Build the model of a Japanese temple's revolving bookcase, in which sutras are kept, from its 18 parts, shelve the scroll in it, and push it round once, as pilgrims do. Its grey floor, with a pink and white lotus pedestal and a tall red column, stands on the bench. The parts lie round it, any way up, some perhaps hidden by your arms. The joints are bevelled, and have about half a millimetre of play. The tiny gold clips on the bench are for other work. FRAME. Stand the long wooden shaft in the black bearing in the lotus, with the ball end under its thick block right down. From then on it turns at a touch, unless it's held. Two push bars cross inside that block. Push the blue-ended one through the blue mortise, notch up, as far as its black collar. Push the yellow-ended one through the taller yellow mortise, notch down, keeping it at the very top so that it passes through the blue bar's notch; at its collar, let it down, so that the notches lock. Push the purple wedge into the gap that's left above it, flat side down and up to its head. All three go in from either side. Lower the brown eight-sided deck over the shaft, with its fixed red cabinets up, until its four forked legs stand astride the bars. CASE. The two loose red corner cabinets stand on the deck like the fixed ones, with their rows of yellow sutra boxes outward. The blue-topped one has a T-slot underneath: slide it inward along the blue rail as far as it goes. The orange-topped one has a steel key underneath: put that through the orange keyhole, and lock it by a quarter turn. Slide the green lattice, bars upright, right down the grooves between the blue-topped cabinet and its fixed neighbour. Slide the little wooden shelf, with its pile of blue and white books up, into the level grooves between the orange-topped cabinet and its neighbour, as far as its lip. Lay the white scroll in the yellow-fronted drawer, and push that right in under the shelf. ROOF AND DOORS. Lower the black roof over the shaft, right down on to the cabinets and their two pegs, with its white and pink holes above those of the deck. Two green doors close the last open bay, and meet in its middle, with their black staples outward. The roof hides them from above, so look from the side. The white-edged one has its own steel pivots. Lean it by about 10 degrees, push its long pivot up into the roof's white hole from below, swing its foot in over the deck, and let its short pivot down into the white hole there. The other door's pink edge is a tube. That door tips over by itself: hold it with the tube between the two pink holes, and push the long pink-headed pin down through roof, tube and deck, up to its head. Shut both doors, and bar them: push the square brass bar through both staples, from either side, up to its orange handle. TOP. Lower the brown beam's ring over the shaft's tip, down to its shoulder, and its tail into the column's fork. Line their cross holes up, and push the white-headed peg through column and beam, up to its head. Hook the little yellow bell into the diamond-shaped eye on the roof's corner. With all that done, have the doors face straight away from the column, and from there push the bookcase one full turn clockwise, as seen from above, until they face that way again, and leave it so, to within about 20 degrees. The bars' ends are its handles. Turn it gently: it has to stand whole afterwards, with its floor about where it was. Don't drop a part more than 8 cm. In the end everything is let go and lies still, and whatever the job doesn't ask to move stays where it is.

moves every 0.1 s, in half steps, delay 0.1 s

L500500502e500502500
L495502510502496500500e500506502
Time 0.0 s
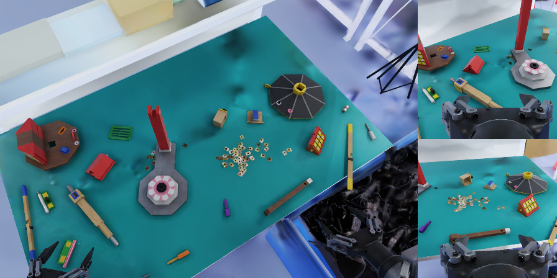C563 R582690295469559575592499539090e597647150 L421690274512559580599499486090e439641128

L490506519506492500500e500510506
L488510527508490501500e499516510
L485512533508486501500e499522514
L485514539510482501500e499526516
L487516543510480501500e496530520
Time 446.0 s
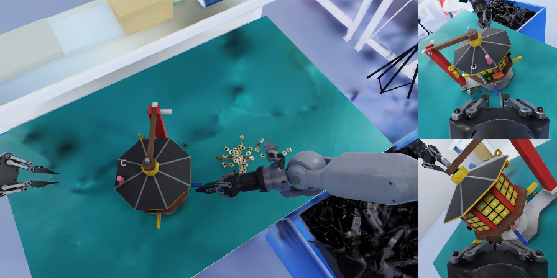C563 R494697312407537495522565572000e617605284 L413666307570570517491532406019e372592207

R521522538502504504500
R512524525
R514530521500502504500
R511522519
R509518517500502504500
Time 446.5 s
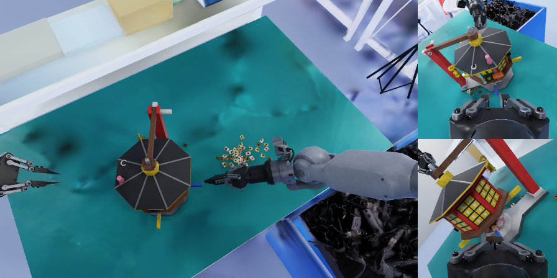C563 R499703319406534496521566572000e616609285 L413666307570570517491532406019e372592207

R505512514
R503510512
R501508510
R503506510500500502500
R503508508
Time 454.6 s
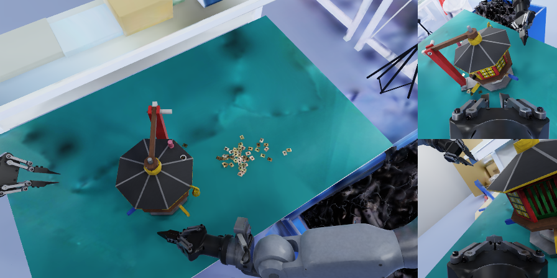C563 R469697281406526521532549581000e622638269 L413666307570570517491532406019e372592207

R572484506515484491500
R571486510513486491500
R569486518511488491500
R570488524511490491500
R545490516508494495500
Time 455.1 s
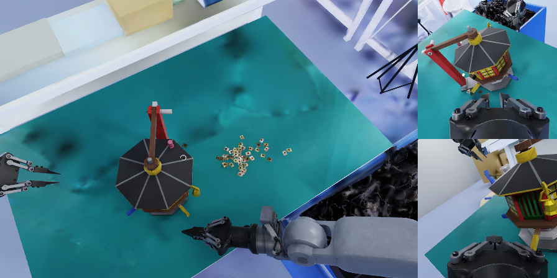C563 R486694283406532511524538590000e633624262 L413666307570570517491532406019e372592207

R542494523509498493500
R552494528509496491500
R565492541511496489500
R542494529509496493500
R535496539509498493500
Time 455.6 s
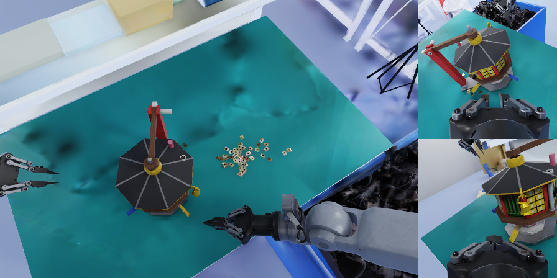C563 R499692288408538510522529593000e640615254 L413666307570570517491532406019e372592207

R540502547509498491500
R553502566513500489500
R535502543509500493500
R524504550509500493500
R519510560509498491500
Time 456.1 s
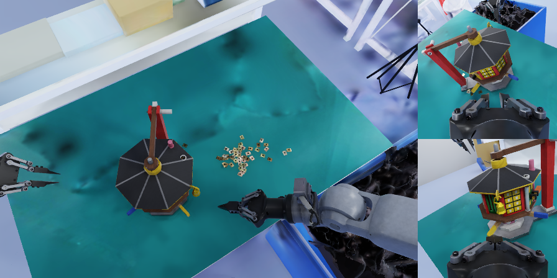C563 R508693299411544511523521595000e641612252 L413666307570570517491532406019e372592207

R524512578513500489500
R516508549509500493500
R502510550507500493500e485496531
R491514561509498493500e476500546
R490516575511500493500
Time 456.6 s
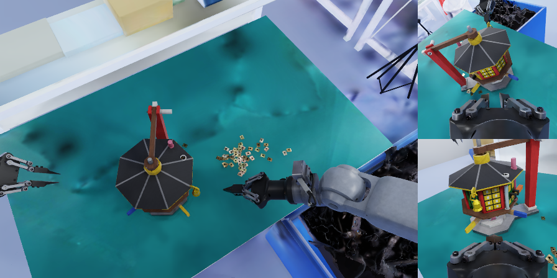C563 R511695312414550514523512597000e639611257 L413666307570570517491532406019e372592207

R496514550506500494500
R482512545504500496500
R467514556506500496500
R459516565508500497500
R476512544
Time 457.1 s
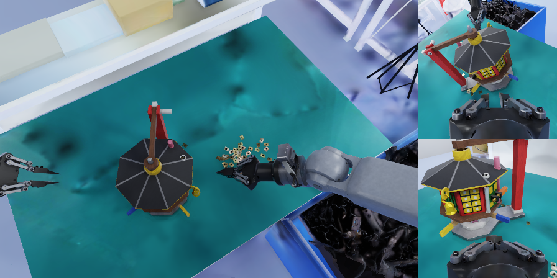C563 R506699326417552517523505597000e632614267 L413666307570570517491532406019e372592207

R471514538504502500500
R456518543
R444516544504502502500
R465510535
R470510524
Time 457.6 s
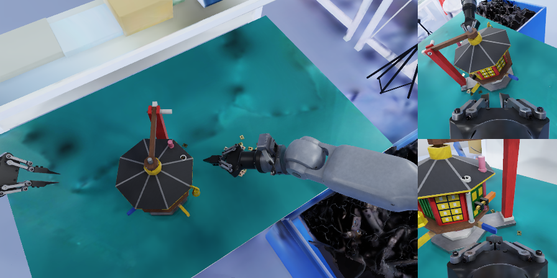C563 R497703336417552520524501597000e623618277 L413666307570570517491532406019e372592207

R468508522502502502500
R467506517
R475506514
R479502514
R483504513500502502500
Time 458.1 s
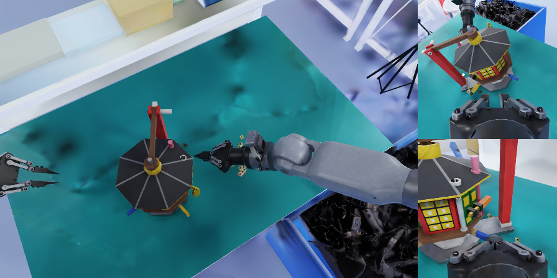C563 R490705340417551521525500597000e618621281 L413666307570570517491532406019e372592207

R487504509
R487504507
R487500507
R487500507
R487502507502502502500
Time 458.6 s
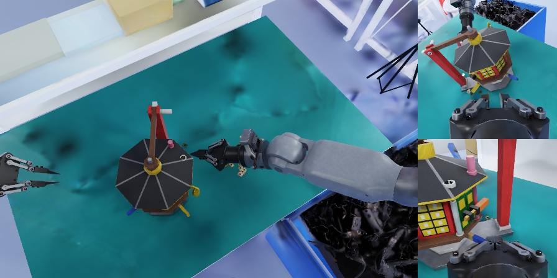C563 R487706342416550522526501597000e615622283 L413666307570570517491532406019e372592207

R490500505
R494500502
hold
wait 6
R484510505
R465520509
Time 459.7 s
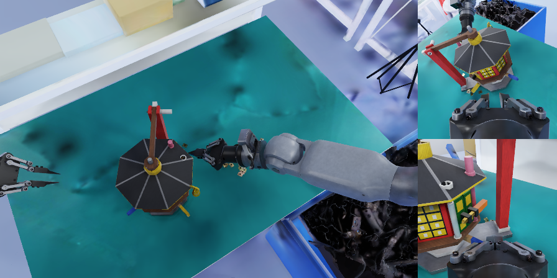C563 R485706343416549523527500596000e613623284 L413666307570570517491532406019e372592207

R457526511
R459528513
R484518505
R504508494
R519502489
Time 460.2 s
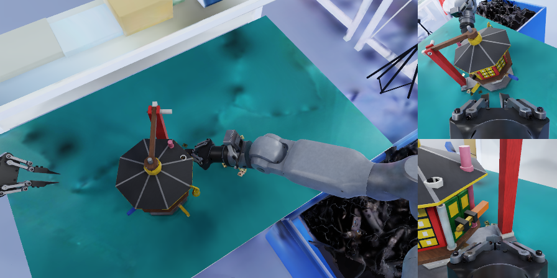C563 R477711345416549523526500596000e607627287 L413666307570570517491532406019e372592207

R521502486
R526504478
R530506474
R535506463
R538506455
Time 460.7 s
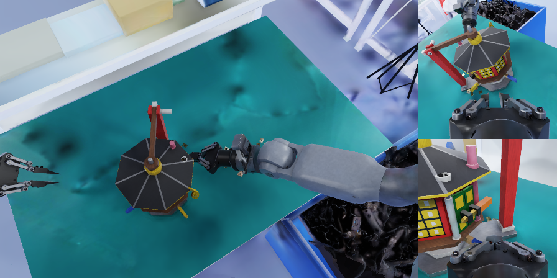C563 R483710341416549523527500596000e612626284 L413666307570570517491532406019e372592207

R536506445
R531504438
R523502432
R520502429
R512502427
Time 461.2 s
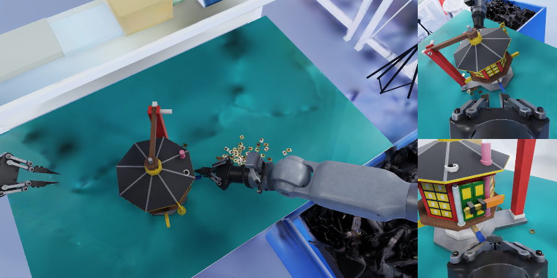C563 R491711328416549524527499596000e621624277 L413666307570570517491532406019e372592207

R506502426
R496500425
R492500427
R484500428
R479500432
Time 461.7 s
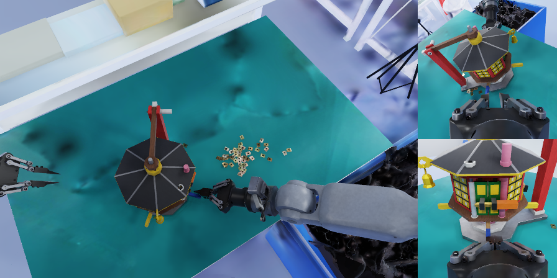C563 R490710312416549524527499596000e625624272 L413666307570570517491532406019e372592207

R473500436
R469500441
R464500447e483510517
R462500453e478510518
R463500461
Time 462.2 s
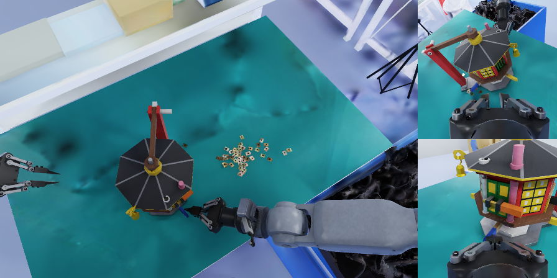C563 R483710300416549524527500596000e623626273 L413666307570570517491532406019e372592207

R464498467
R466500471
R466500475
R467500481
R471500484
